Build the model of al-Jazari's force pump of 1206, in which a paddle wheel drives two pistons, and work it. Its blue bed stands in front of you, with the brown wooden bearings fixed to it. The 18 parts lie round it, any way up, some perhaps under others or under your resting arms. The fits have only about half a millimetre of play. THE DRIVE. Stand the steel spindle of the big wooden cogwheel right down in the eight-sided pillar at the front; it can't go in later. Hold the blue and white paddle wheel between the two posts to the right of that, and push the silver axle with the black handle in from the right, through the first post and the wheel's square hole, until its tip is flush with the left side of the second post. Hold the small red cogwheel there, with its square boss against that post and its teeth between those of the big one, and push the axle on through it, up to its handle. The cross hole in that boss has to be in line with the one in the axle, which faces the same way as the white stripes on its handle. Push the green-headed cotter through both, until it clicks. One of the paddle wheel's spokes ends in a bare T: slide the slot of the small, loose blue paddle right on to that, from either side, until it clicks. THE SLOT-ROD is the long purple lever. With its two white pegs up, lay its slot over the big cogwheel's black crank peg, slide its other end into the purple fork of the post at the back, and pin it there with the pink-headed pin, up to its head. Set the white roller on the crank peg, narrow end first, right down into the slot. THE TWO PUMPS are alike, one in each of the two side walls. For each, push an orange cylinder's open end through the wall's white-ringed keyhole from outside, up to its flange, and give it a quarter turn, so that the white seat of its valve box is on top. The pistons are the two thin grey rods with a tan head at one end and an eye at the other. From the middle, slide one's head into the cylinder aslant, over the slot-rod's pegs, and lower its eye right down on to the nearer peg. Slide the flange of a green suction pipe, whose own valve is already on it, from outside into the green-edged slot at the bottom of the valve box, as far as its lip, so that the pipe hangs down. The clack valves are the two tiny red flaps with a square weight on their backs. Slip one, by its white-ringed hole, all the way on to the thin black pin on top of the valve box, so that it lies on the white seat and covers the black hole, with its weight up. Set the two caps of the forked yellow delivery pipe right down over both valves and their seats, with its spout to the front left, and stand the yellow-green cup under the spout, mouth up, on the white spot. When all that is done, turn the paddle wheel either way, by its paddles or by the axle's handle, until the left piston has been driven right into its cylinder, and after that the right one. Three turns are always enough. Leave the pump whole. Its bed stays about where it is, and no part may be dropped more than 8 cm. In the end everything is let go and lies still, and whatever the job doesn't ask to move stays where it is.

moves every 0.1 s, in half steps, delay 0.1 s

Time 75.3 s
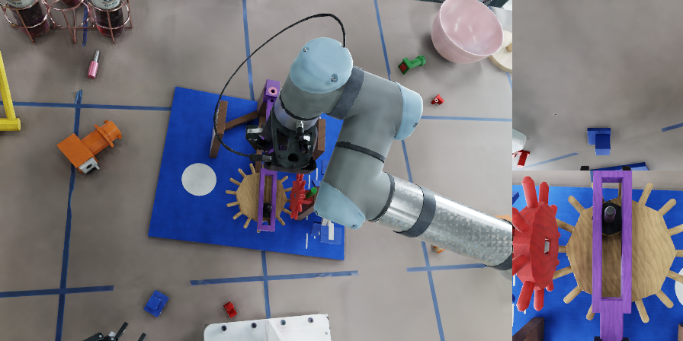C567 R545681330500600499400500505020 L485689244534571562412500548032

hold
hold
hold
hold
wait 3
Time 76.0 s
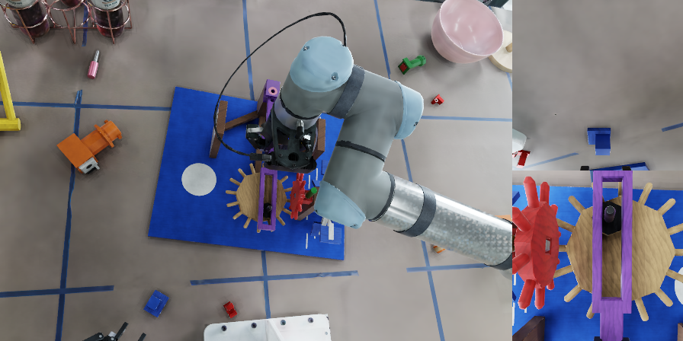C567 R545681330500600499400500506020 L485689244534571562412500548032

hold
R500502504 L506510510500500500507
R502502510 L510518518500500500507
R504502518502498500490 L519538534500500500507
R505502526 L527554549500500500507
R507504526 L531562555
